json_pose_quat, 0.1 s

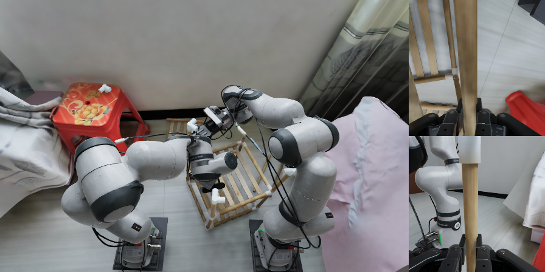R 365 92 455, -60 79 -13, 80 60 -2, 17. L 254 65 291, 15 42 -89, -38 86 34, 20. Camera -170 26 1345, 54 0 -84, 2 -100 2
{"right": {"position": [0.365, 0.092, 0.455], "rotation": [0.594, -0.341, -0.671, -0.285], "gripper": 0.017}, "left": {"position": [0.254, 0.065, 0.291], "rotation": [0.114, -0.172, 0.958, 0.200], "gripper": 0.020}}

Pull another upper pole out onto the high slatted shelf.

{"right": {"position": [0.365, 0.093, 0.455], "rotation": [0.593, -0.342, -0.669, -0.288], "gripper": 0.000}, "left": {"gripper": 0.005}}
